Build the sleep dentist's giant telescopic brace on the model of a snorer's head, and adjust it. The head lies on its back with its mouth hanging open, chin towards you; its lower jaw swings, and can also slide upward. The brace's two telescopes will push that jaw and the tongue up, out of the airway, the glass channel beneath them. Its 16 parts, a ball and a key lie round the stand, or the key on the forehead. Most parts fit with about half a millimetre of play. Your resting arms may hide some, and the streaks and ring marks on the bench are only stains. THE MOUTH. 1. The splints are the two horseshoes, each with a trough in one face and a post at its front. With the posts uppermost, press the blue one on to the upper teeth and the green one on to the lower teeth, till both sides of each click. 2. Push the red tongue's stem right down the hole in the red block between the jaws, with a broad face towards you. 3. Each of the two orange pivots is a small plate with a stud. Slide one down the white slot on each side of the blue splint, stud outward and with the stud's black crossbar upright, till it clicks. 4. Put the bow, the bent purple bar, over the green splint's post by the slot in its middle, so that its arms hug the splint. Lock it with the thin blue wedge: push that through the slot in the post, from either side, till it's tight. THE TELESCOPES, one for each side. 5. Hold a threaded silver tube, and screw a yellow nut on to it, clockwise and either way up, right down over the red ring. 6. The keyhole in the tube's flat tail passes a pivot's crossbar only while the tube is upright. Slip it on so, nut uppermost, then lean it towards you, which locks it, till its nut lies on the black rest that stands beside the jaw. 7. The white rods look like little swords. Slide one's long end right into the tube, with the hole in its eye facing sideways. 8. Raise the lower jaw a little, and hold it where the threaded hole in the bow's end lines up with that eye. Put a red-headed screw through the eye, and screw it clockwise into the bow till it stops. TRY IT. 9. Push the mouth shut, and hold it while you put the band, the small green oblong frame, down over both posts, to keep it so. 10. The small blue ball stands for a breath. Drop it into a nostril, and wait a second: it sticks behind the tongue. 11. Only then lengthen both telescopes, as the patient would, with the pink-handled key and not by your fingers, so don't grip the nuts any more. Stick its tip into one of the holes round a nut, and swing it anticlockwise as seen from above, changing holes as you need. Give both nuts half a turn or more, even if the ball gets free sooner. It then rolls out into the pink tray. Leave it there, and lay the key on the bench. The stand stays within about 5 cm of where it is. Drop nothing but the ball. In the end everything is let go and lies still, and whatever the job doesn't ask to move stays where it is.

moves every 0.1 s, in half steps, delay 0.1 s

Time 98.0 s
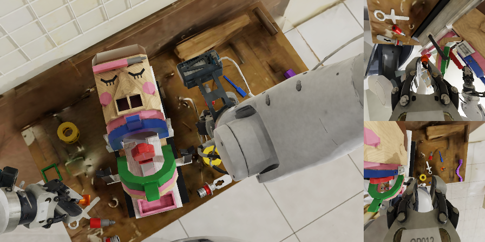C575 R515714314484589544592497539031e566590289 L452735277564575518529455585014e387636212

L506470544500488465490
L506472546500490465490
L508472546500490465490
L509474548500488465490e522540512
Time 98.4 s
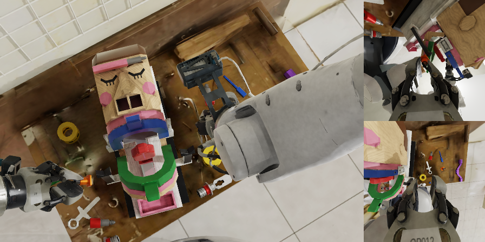C575 R515714314484589544592497539031e566590289 L454730284578558522512450586014e389639214

L510476547500488465490e526544513
L512476547498488465490
L512478545500490467490
L507488530500494480490
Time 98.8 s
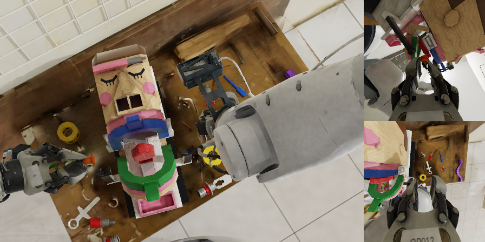C575 R515714314484589544592497539031e566590289 L457724293589537528494450586014e394646218

L507492526499494484490
L509488526499494482490
L514490525501494482490
L509494520501494486490
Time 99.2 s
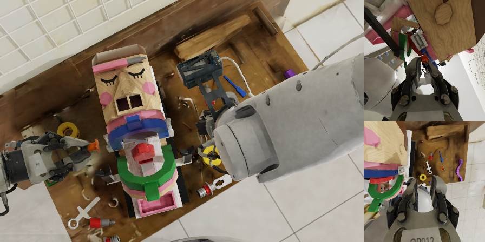C575 R515714314484589544592497539031e566590289 L459721298592524531484452586014e399651221

L504496513499496492490
L505502507
L507506505
L511508506
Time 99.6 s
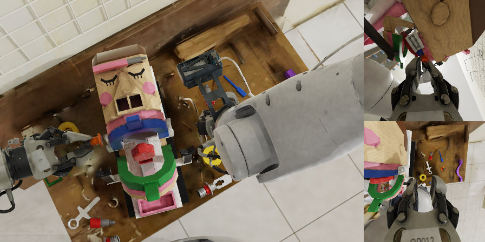C575 R515714314484589544592497539031e566590289 L461721300592520533480453586014e402653223

L509508506500498498490
L509508504
L508506503
L504502503
